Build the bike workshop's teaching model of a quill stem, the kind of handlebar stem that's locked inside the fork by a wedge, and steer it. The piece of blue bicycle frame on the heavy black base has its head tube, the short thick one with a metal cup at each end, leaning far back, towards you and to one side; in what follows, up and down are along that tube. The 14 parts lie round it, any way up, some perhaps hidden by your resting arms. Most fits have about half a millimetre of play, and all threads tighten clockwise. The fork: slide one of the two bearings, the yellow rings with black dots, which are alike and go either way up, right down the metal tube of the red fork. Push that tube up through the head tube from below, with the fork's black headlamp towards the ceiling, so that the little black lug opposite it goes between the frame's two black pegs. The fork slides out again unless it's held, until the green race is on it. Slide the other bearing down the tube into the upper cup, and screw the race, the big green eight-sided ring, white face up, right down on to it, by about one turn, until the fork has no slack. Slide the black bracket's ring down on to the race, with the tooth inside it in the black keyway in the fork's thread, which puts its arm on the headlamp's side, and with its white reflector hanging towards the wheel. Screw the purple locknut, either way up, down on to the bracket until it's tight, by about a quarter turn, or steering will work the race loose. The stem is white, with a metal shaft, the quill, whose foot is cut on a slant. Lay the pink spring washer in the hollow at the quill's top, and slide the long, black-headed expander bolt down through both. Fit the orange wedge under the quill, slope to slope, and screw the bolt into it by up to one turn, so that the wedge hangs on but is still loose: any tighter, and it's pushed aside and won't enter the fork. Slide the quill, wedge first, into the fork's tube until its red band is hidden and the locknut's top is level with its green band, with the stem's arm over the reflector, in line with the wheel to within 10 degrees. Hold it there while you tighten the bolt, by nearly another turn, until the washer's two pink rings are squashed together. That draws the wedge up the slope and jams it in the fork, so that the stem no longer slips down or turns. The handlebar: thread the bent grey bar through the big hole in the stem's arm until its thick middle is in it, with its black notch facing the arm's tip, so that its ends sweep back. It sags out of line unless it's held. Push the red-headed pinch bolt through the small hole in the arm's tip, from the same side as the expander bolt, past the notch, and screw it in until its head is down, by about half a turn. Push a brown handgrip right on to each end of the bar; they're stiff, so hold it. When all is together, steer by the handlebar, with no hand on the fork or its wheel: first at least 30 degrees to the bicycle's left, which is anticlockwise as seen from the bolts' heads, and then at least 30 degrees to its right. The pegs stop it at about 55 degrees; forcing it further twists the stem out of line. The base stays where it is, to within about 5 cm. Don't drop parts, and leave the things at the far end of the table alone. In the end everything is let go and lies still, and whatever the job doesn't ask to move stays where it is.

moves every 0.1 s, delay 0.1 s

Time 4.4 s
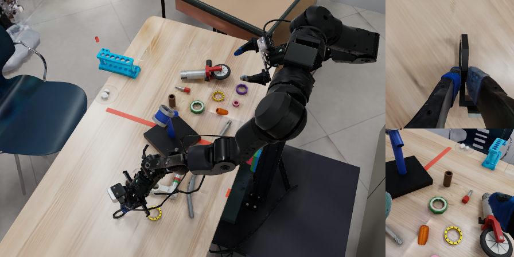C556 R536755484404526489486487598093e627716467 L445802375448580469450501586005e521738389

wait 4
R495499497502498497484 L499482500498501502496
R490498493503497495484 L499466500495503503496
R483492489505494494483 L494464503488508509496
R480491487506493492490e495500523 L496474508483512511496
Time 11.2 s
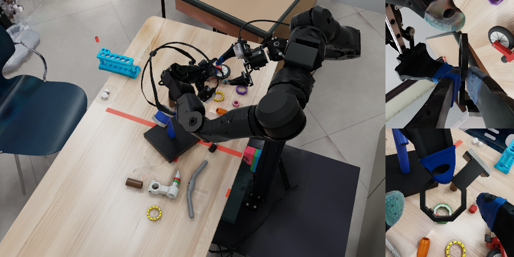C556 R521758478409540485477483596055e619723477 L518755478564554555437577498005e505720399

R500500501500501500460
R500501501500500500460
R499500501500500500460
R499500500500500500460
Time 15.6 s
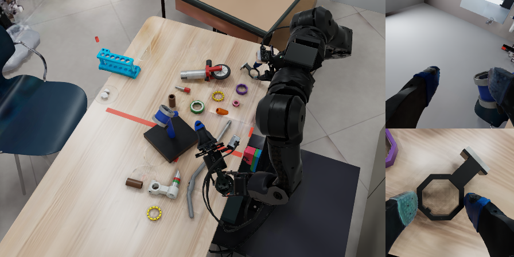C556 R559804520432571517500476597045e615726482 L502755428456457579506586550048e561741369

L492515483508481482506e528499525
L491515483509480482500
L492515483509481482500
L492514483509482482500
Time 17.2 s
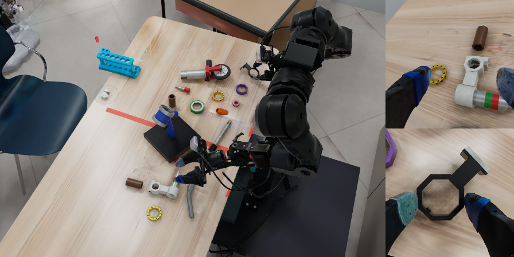C556 R559804520432571518500476597045e615726482 L485783397408535483495533594063e576739386

L480513478513484482500
L479513478515484482500
L479514474516484482500
L478514474516485483500e459509491
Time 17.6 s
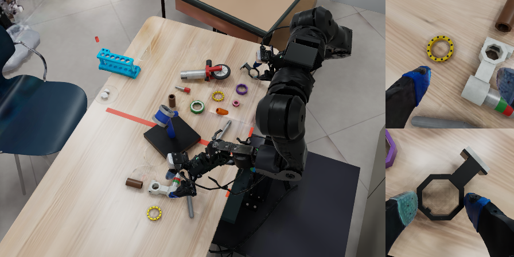C556 R559804520432571518500476597045e615726482 L479791388429565474479516597063e565743385

L476517473517485483500e454506488
L475519472517485482500
L484510482509491490500
L493501493502498498500
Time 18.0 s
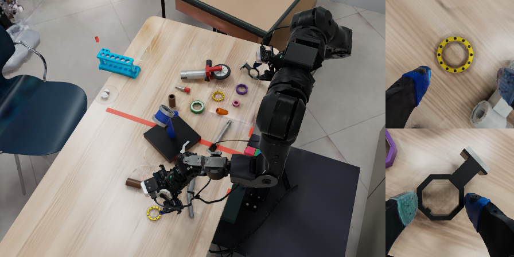C556 R559804520432571518500476597045e615726482 L470798378452585480462501592063e550746383

hold
L501502501
L502502501
L501502501
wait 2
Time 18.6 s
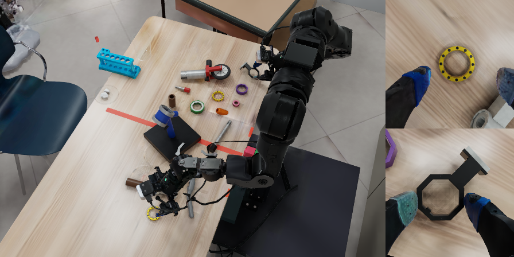C556 R559804520432571518500476597045e615726482 L469798377453586480461500592063e547746382

R500502499
R500504499
R500505499
R500505500
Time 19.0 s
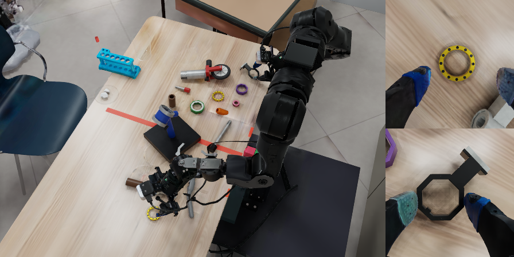C556 R559805520432571518500476597045e614726482 L469798377453586480461500592063e547746382

R500505500
R500505499
R501504499
hold
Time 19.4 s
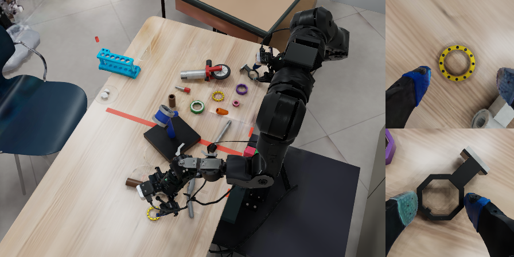C556 R559806520432571518500475597045e613727482 L469798377453586480461500592063e547746382

hold
hold
hold
R500500500499500500520
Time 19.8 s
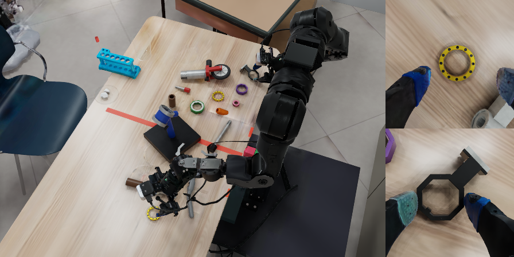C556 R559807520432571518500476597045e613727482 L469798377453586480461500592063e547746382

R500500500499500500520
R500499500500500500516
hold
hold
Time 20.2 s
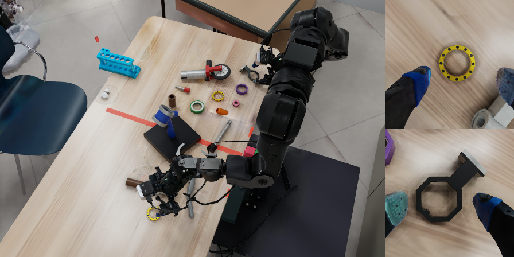C556 R559806520431571518500476597063e613727482 L469798377453586480461500592063e547746382

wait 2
R504493499
R508486498
R512479498
R512474498
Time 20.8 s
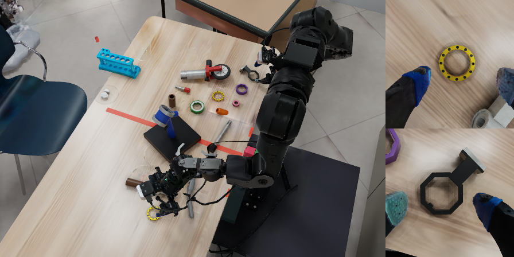C556 R561803519432571518500476597063e616725481 L469798377453586480461500592063e547746382

R507483499
R502494500
R499498501
R499498501
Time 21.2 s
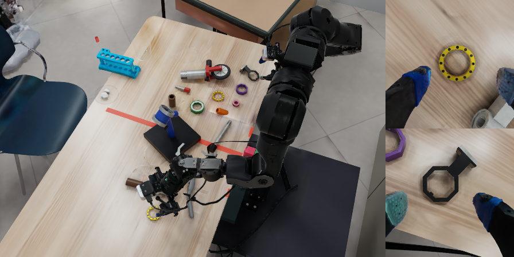C556 R564798518432572518500476597063e620720480 L469798377453586480461500592063e547746382

R499498501
R498498502
R498498501
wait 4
L501508498500499500500
L501515497
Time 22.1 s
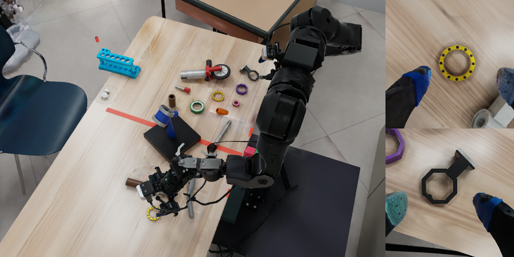C556 R563798518432571518500476597063e620720481 L469799377453586480461500592063e547746382

L503516496500498499500
L502510499
L498507500
L496507500
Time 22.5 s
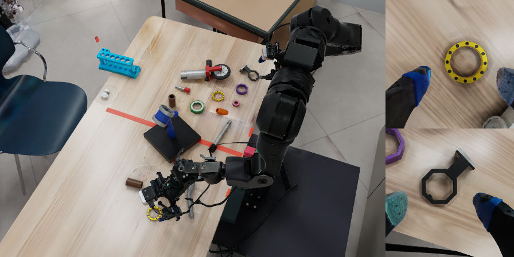C556 R563798518432571518500476597063e620720481 L470804375454587479460501592063e547746383

L497507500
L498507499
L498505499
L498505499
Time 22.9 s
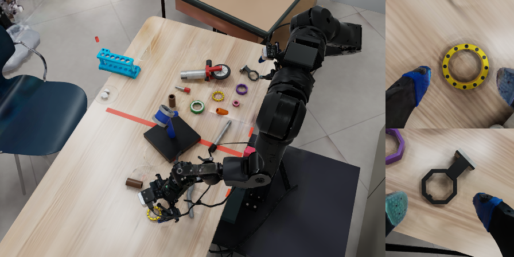C556 R563798518432571518500476597063e620720481 L470807375455587480460501592063e545745383

L496505499
L497503499
L498501499
L499500499500500500460
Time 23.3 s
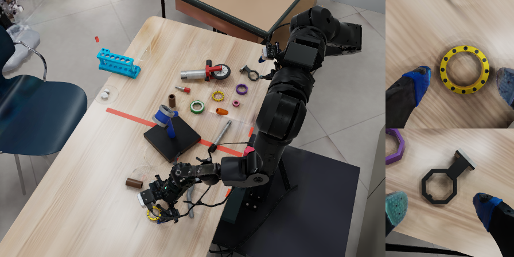C556 R563798518432571518500476597063e620720481 L469809376454587480460500592063e544745384

L500500499500500500460
L500500498499499500460
L500499498499499500460
L500500499500500500460e500500495
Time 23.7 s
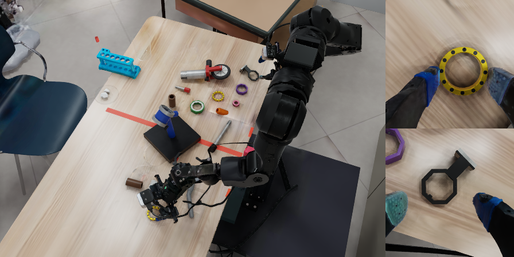C556 R563798518432571518500476597063e620720481 L469809376454586480460500592045e543745384

L499500499500500500460e500500495
hold
hold
hold
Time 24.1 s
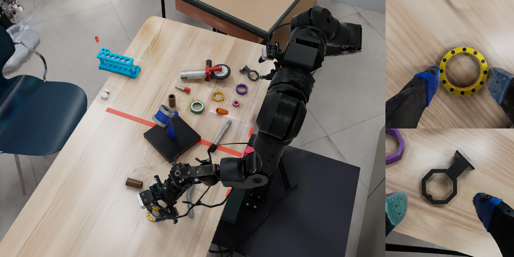C556 R563798518432571518500476597063e620720481 L468809375454587480459500591045e543745383

hold
R480494502498502500500 L501483504500502501490
R459489503495503499500 L502466506500503501490
R444483502494502500500 L508466523499512505490
R443483502495502498500 L515475539498521507490
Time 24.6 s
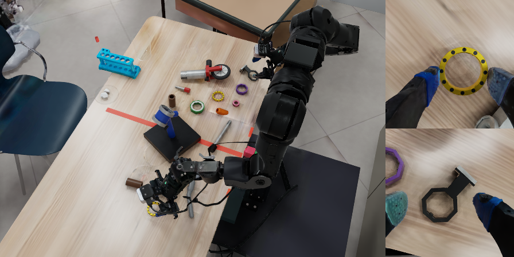C556 R551795519435574516504482598063e616723482 L469798378450584482466500594045e548745381

R445485500495503496500 L526488552499526504490
R446486498494502495500 L527491554499527503490
R446490498493502494496 L527494554499527503490
R447493498493503493500 L527496554499527502490e509496486
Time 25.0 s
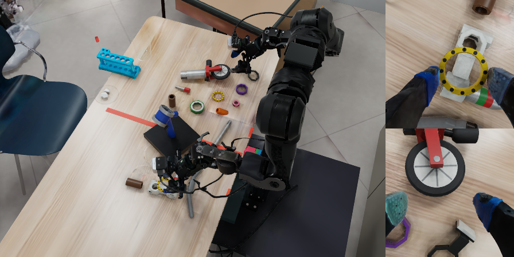C556 R533791519442580513507489599063e606729486 L478795397443582498498502600045e557745379

R447500498494503491500 L528498554499527500490e501497485
R448508496494503490500 L526499551497528501490
R449517496494503489500 L526501551497528500490
R451524496494503488500 L527503552498528498490
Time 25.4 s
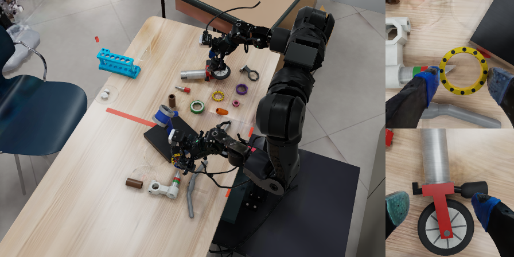C556 R512792519453588508511496599060e585735489 L489794419445582518537505593045e558744376

R472516496496502492500 L526504552499527498490
R492505498499500497500 L526505552499527498490
R504504502 L527506553499527497490e478504513
R504504501 L527506552499526496490e475503516
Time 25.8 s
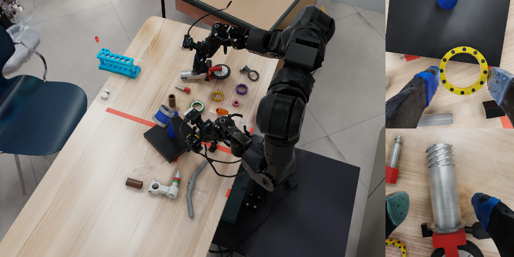C556 R501796518460591506513499599060e568735489 L502797443461584537573504568045e553745380

R503503500 L526508551499526495490
R503502500 L527509551500525494490
R502501500 L518517534500516496490
R502501500 L509526518500508498490
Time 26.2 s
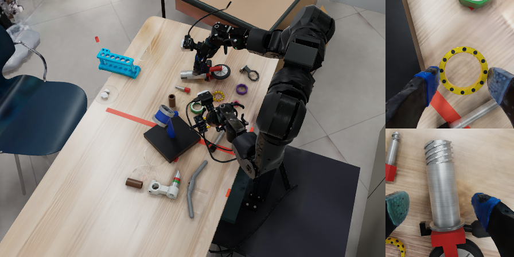C556 R502796518461592506513499599060e568735489 L511800459479586546590500543045e546746387

L504520505499503498490e488498506
L502507502e491499500
L497498502
L497499499
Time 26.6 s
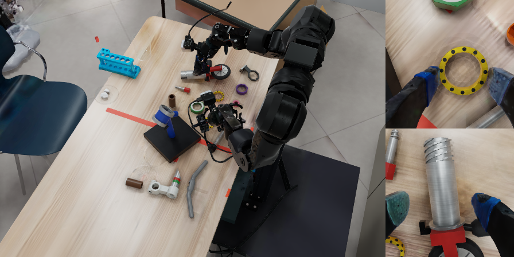C556 R502796518461592506513499599060e568735489 L514806463483587547593497538045e543745391

hold
hold
hold
hold
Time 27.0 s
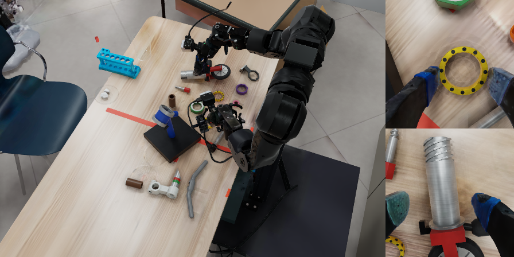C556 R502797518461592506513499599060e568735489 L513806462483587546593498538045e543745391

L499502500
L500504500
L500505500
L500505501
L500504501e491499498
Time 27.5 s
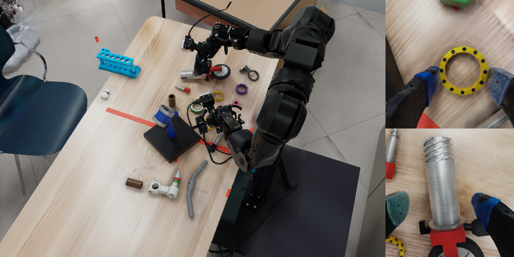C556 R502797518461592506513499599060e568735489 L513808462483587546592498538045e542745391

L501504502e490498498
L499503500
L500502499
L501501499
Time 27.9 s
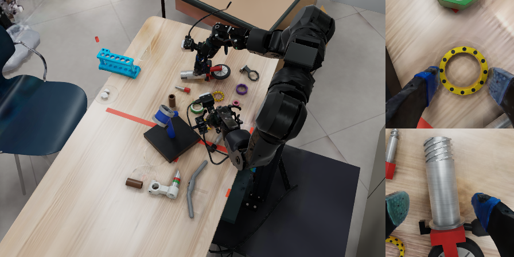C556 R502796518461592506513499599060e568735489 L513808463483587547592498538045e540745391

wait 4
L500500500
hold
hold
hold
L500500500500500500520
L500500500500500500520
L500500500500500500516
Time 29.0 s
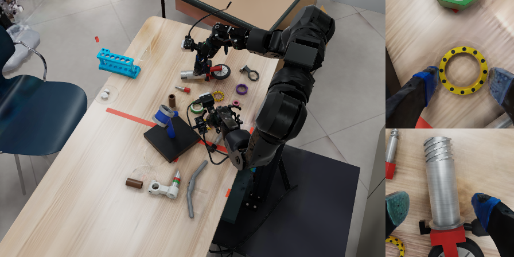C556 R502796518461592506513499599060e568735489 L513808463483586547592498538062e540745391

hold
hold
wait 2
L501492498
L502484495
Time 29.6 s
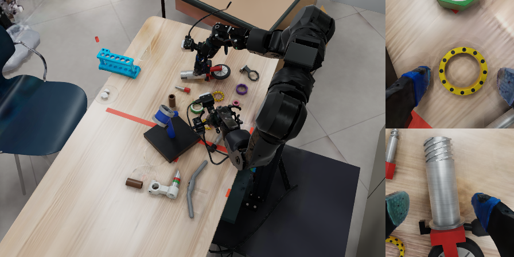C556 R502796518461592506513499599060e568735489 L512808462483587547592498538064e540745390

L502476495
L505473493
L503482497
L501493500e497499495
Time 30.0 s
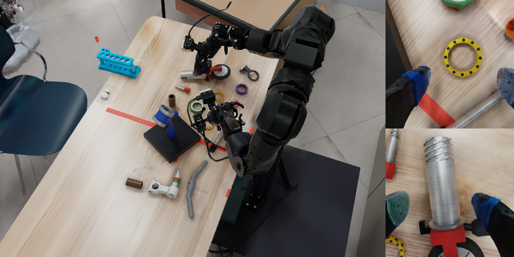C556 R502796518461592506513499599060e568735489 L513799460482586547593499537064e540745385

Le496499498
hold
hold
hold
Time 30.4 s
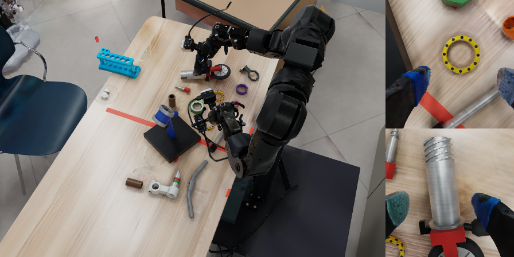C556 R502796518461592506513499599060e568734489 L514799459483587547592498538064e539745384

hold
R498509500499501499500
R497516500
R496517498
R496511498
R496508499
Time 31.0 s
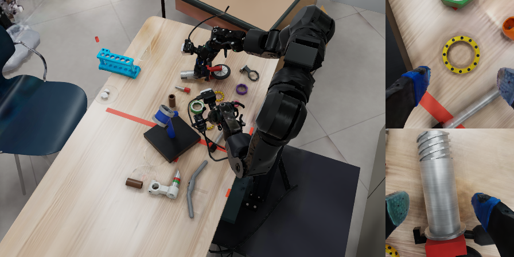C556 R503802518463593506514499599060e565734489 L514799459483587547592498538064e539745384

R495507499
R496507498
R496507498500501500500
R496505499
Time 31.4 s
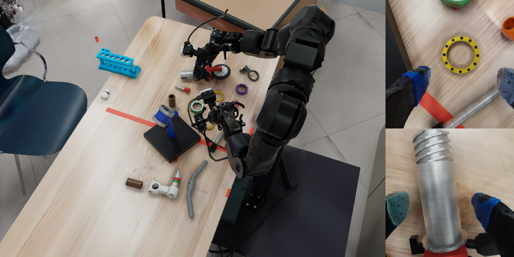C556 R502806519463593506514499599060e562733489 L514799459483587547592498538064e539745385

R495504498
R496505499
R497504499
R497502498
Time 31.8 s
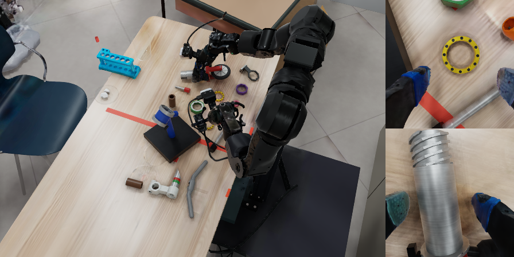C556 R502807519463593507515499599060e559732488 L514799459483587547592498538064e539745385

R497500499499500501460
R497499498499500501460
R497499499500500501460
R497499499500500501466
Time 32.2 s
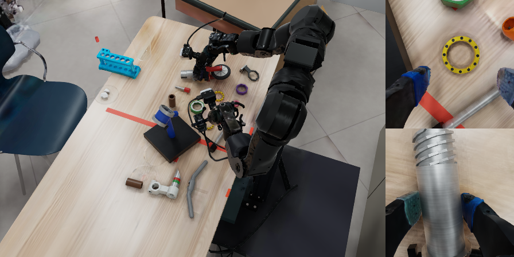C556 R502808518463593506515499599035e558732488 L514799459483587547592498538064e539745385

R497499498500500500466
R498499498500500500466
R498499498
hold
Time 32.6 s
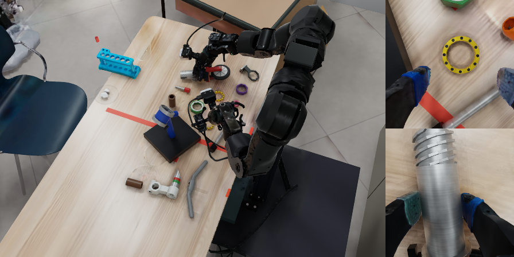C556 R501808518463593506514499599035e559732488 L514799459483587547592498538064e539745384

hold
hold
R501483500500499501490 L504481500507507499495
R501467499500498502490 L508462501514514497495
R504466493504490510490 L506453501517515496495
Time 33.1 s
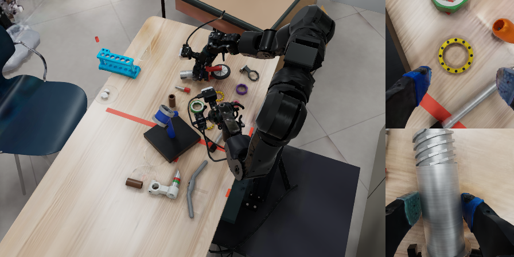C556 R502804516464593504513500599035e563733488 L515794460488584553595494531061e538744381

R510474484506482516490 L505453502517515495500
R519482474506478517490 L503455502515514495494
R520481473506478518490 L501457501513513496495
R518479474506477519490 L502455502514513495494
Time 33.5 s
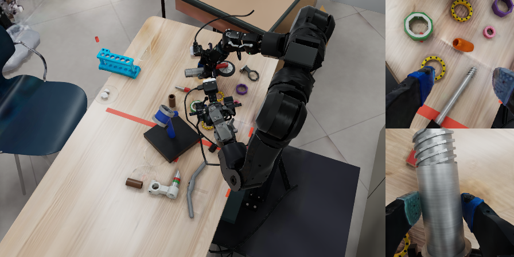C556 R506795509444583499489494599035e582736489 L519776460509569572598480507054e534741373

R517478475507477519490 L504454501514514494500
R519479474507478518490e535476515 L505456502514513494494
R519479473506477518490e528474517 L506458503513512493500
R520481472506476517490 L512457509513512490500
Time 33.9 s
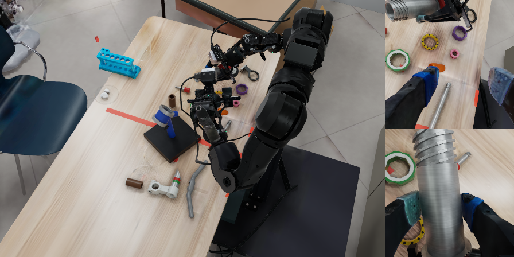C556 R514785497425563481457476587035e599729493 L523755461534548581593468480046e528739372

R519482471505477517490 L515455515514512488500
R519481471505477518490 L509474511509507493500
R519480472505478518490 L501493504502502499500e492496501
R519480473506478518490 Le493495497
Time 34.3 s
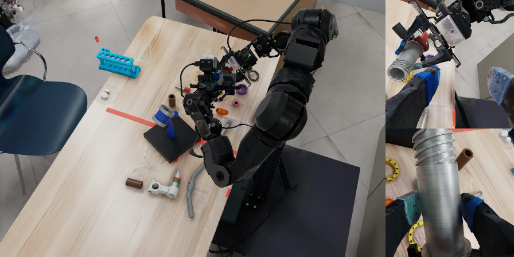C556 R520778486421547462442458570035e604722496 L527743465547534581586463466046e524737374

R519480472506477518490
R519480472505477518490
R519480472505477518490
R519480473505477518490
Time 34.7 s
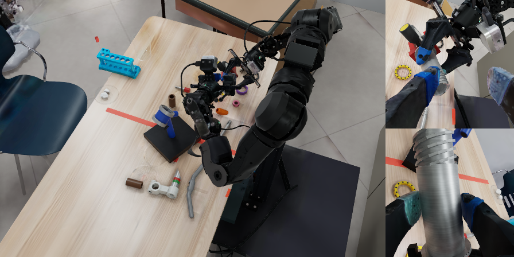C556 R528769474428530437437434541035e606718498 L527744465547535581586463466046e522737374

R519479473505477518490
R519479472505477518490
R518478472505477519490 Le495496497
R518478473505477519490 Le494495496
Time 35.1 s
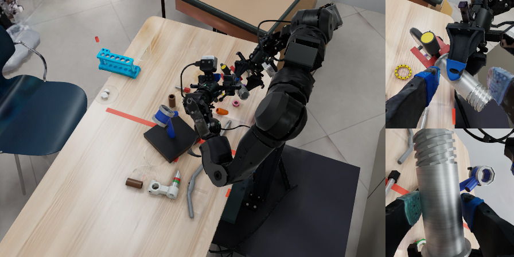C556 R536763464444520420444419519035e605717500 L527744465547535581586462466046e522736374

R518479473505477519490
R511486484503487512490
R503493495500496504490
hold
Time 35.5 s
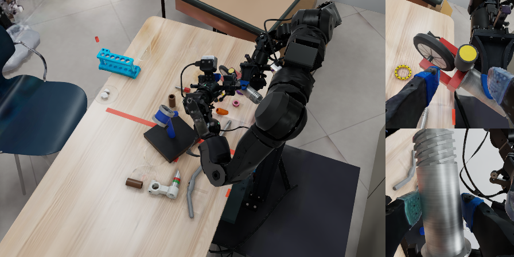C556 R541756455461516409459409502035e605716501 L527744465547535581586463466046e521736373

hold
hold
hold
L506503505504496504494
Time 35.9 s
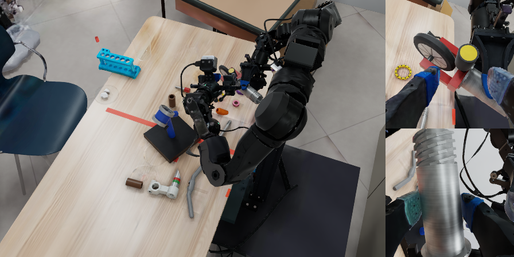C556 R541756455461515409459409502035e605716501 L527744465547535581586462466046e522736373

L510505509506493506494
L515504506505496503500
L511501508504499501500
L508502508
